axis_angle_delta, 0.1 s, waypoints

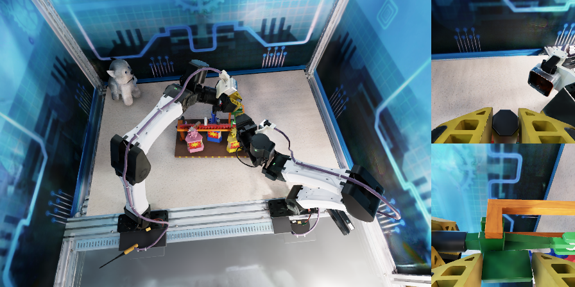R 294 -104 251, 96 26 -6, -5 -7 -100, 36. L 321 -104 315, -9 -93 -36, -100 9 1, 17. Camera -185 9 982, 46 -2 -89, -9 -100 -2

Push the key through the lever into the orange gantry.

right position: -0.1 0.0 0.1; rotation: 0.87 -0.40 0.29 1.9; gripper: 5.0
left position: -0.3 -0.1 -0.1; rotation: 0.40 0.88 -0.27 0.9; gripper: 1.5
